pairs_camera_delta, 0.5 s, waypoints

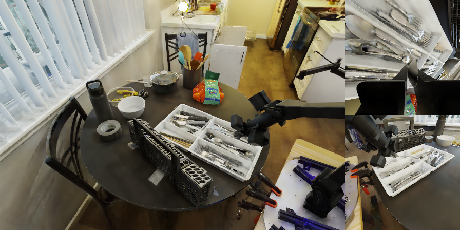R 289 92 814, -47 49 74, -87 -39 -30, 3. Camera 721, -2 -76 -65

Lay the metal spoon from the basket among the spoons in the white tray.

position x=+10 y=+10 z=+1 rotation rx=+6.1 ry=-6.7 rz=-9.1 grip=-3
